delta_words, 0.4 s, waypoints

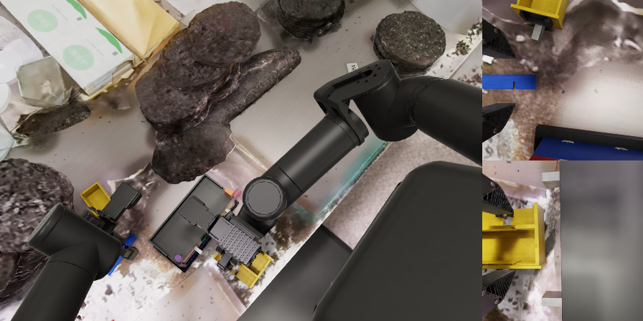R -6 891 71, 1 100 -1, 61 1 79, 71. L -297 916 80, 0 100 0, 84 0 -54, 60. Camera 946, 0 95 31, 100 0 0

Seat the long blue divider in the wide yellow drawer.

R right 2 up 43 away 9 tipaway 2 cw 3 tipleft 6 open 1 L tipaway 0 open 1
